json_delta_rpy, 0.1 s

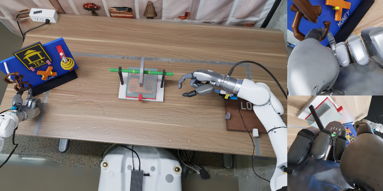R 493 -158 199, -34 66 -67, -91 -40 7, 25, tips -60 -146 231, -57 -180 230, -28 -136 138, -7 -141 132, 7 -153 121. L 515 547 93, 100 -1 6, 5 -35 -93, 5, tips -58 159 215, -59 175 217, -32 148 126, -15 158 120, 5 161 111. Camera 110 -17 1036, 39 2 -92, 5 -100 0

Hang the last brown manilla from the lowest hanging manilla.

{"right": {"grip": 0.30}, "left": {"position": {"x": 1.0, "y": -1.0, "z": -3.1}, "grip": 0.00}}
